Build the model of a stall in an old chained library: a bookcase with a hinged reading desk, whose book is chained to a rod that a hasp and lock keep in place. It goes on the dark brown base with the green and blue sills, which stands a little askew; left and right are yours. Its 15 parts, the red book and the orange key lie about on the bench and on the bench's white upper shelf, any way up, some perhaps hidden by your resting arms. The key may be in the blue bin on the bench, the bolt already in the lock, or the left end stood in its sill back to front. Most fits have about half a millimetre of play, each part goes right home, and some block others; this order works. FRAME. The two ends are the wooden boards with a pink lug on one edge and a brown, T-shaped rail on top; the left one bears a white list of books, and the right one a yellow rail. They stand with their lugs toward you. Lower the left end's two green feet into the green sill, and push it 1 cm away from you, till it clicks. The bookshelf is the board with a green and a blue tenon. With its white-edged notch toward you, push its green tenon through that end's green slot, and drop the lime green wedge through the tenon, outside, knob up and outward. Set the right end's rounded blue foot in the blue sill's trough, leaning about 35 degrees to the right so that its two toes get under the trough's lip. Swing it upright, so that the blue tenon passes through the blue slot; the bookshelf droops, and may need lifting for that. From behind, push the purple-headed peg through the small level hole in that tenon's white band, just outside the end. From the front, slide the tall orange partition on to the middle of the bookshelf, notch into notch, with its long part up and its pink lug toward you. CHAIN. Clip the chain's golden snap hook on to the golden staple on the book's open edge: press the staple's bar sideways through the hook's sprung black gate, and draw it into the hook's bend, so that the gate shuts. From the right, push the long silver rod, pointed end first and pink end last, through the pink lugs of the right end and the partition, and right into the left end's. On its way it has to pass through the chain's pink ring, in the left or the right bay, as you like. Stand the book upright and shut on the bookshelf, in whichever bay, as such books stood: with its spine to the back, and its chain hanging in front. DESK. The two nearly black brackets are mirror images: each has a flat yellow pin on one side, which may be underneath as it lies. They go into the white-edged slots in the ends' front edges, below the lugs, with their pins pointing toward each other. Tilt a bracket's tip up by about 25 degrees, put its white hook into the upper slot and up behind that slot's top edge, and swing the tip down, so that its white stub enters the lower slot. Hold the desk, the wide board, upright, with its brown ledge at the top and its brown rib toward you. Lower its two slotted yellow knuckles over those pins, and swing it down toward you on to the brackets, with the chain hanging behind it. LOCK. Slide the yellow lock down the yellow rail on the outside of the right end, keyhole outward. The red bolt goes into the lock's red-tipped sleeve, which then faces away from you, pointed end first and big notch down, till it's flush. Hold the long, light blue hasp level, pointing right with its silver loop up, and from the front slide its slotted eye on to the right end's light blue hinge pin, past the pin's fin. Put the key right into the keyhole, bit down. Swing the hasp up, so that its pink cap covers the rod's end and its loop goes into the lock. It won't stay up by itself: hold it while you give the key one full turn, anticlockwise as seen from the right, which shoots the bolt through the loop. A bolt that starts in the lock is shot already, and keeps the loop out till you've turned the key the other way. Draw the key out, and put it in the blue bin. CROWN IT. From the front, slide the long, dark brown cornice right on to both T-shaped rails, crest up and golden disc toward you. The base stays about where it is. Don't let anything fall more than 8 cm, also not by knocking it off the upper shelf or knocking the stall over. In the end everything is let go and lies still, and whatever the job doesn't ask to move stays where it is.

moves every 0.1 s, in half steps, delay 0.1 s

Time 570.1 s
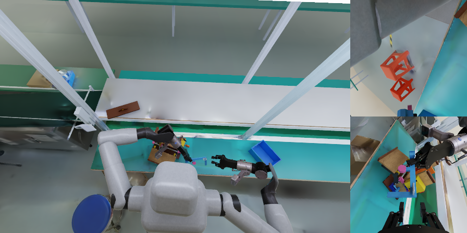C561 R558734307412537530490424564030e613700210 L525740305559564451495564577006e411686320

hold
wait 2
R484502497e498504500
R456500500e496512500
R448496503e496516500
R470496501e498510500
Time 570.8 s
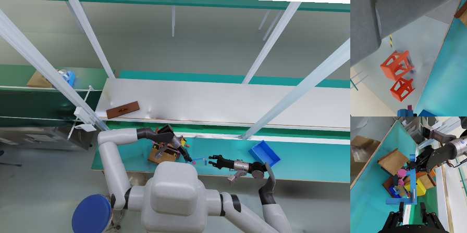C561 R553735307412537529489424564030e613701210 L525740305559564451495564577006e411686320

R492498501
hold
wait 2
R485506507e505504508
R453520518e512512523
R443522517e513512529
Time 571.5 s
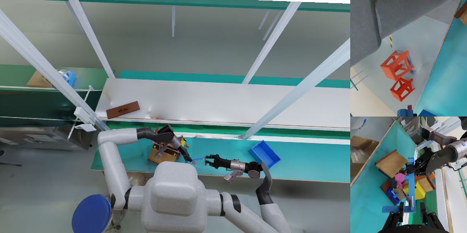C561 R548736308412537530490424564030e613703211 L525740306559564451495563577006e411686320

R466510507e508506517
R490500501
hold
hold
hold
R498500500500500498470
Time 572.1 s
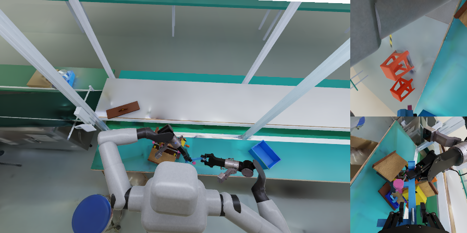C561 R542738310412536529490424564030e614704214 L525740305559564451495564577006e411686320

R496500500500500498470
R498500500500500500483
R498500500500500500487
R498500500500500500487
R498500500500500500487
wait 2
L500500500500500500514
L500500500500500500509
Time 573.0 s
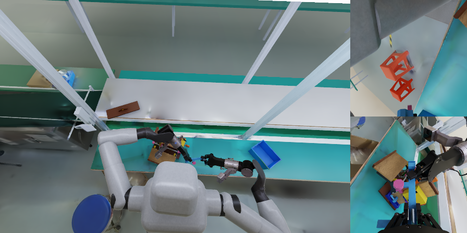C561 R542738310412537530489424564014e615704214 L525740306559564451495563577007e411685320

L500500500500500500506
Le502486500
Le502486500
L496504500
hold
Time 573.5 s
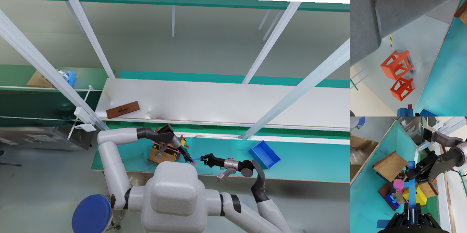C561 R542738310412537529489424564014e615704214 L526740305559564451496564577015e411684320

hold
hold
hold
hold
hold
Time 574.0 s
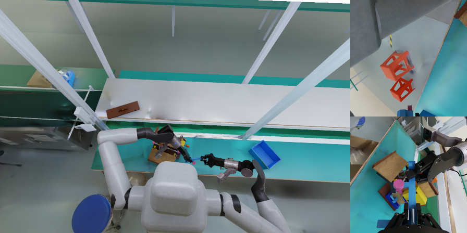C561 R542738310412537529489424564014e615704214 L525740305559564451495564577015e411684320

L495492506
L487484513
L483482518
L485482517e492466495
L485482517e494460495
L482484520
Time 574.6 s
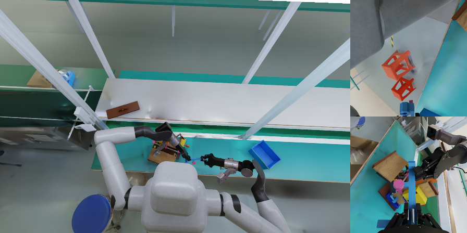C561 R542738310412537529489424564014e615704214 L522736307559563450496564577015e409680319

L482482520
L483484518
L493490513e498476496
L499496506e502480498
hold
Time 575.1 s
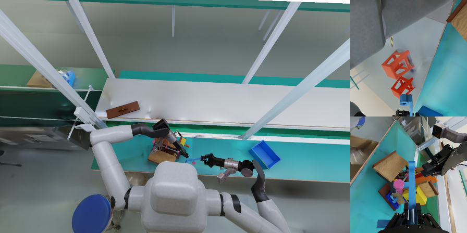C561 R542738310412537529489424564014e615704214 L519733311559564451496564577015e407675317

hold
hold
R505508506496502500490e500504502
R516528519488514503490e494514501
R527554530476526506490e488528495
R531582533465534509490e480544496
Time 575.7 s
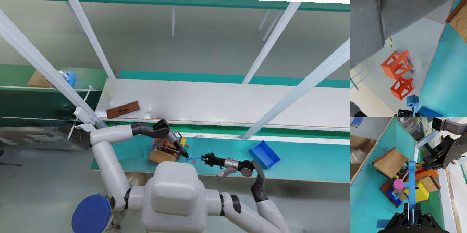C561 R544743313414538533495428569014e614707214 L519733311559564451495564577015e407674317

R527604532455538514490e474556500
R514620523449536516490e470564507
R493628511445532517490e469566513
R472624498443526517490e468566519
R455612486447518517490e468560523
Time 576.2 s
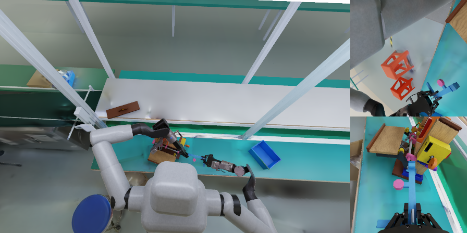C561 R548773318421547540527467591014e607720215 L519733311559564451495564577015e407674317

R446592483455510516490e472552525
R450570482465504511490e478540522
R465538491481502508490e487524513
R484512497494502503490e494508505
R494502499
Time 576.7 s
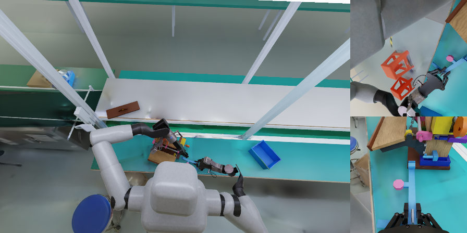C561 R539791314419551531536499593014e602730220 L519733311559564451495564577015e407674317

hold
hold
hold
R489502509e497510510
R471502533e490526529
R463498541e489530535
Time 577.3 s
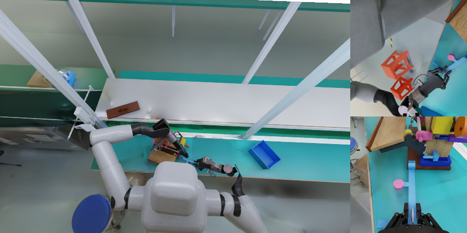C561 R537792315420551531536500593014e601731220 L519733311559564451495564577015e407674317

R478494526e494518521
R495496506
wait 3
R500500504
R503500506
R503500506
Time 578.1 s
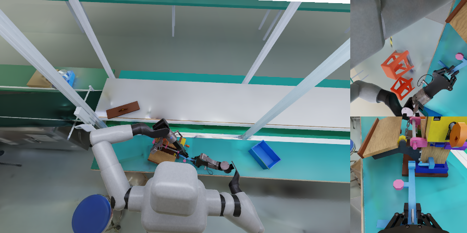C561 R533791320420551531536500593014e600735224 L519733311559564451495564577015e407674317

R501500506
R501498506
R501498506
R501498506
R501500506
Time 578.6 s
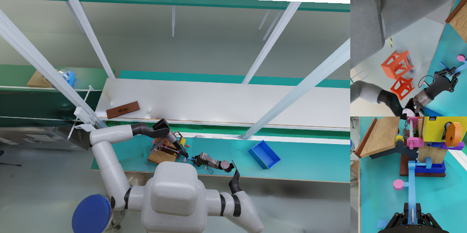C561 R534791321420551531536499593014e600735225 L519733311559564451495564577015e407674317

R501500506
R501500506
R501500506
R503500506
R503500506
